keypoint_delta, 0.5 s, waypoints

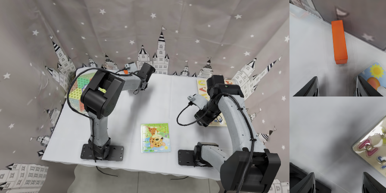R 269 710 262, 0 100 -1, 76 0 65, 54. L -83 791 536, -36 69 63, 89 5 46, 44. Camera 827, 0 88 47, 100 0 0

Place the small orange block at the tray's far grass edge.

R566484523478501547523499456 L505502505482484508494488505
